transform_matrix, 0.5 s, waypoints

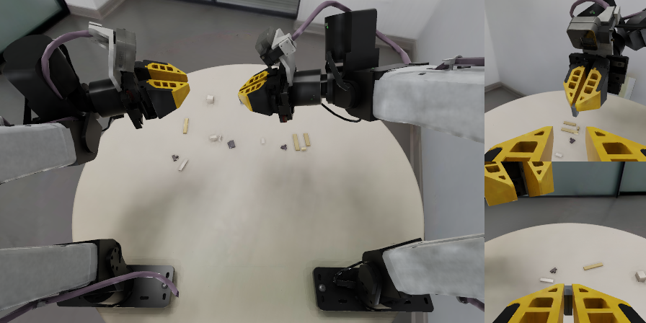R 300 -2 206, 19 94 -29, 98 -21 -5, 4. L 282 105 245, 31 -95 0, -95 -30 5, 21. Camera -45 -5 527, 53 2 -85, 1 -100 -1
right matrix: 0.110 0.976 0.190 0.300 0.271 -0.213 0.939 -0.002 0.956 -0.052 -0.287 0.206; gripper: 0.004
left matrix: 0.048 -0.951 0.305 0.282 0.012 -0.305 -0.952 0.105 0.999 0.049 -0.003 0.245; gripper: 0.021

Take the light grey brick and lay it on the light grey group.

right matrix: 0.083 0.951 0.299 0.366 0.549 -0.294 0.782 -0.001 0.832 0.100 -0.546 0.175; gripper: 0.000
left matrix: 0.055 -0.939 0.338 0.289 0.014 -0.338 -0.941 0.111 0.998 0.057 -0.005 0.243; gripper: 0.022
